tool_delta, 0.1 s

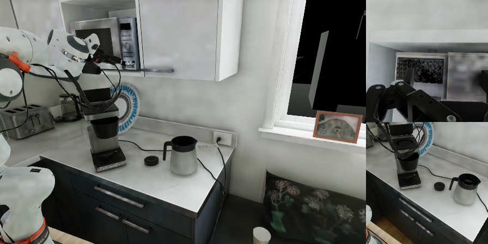R -347 86 1153, 59 38 72, -78 1 63, 87. Camera 649, -1 35 94, 100 2 0

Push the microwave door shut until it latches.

R500498529501500501500
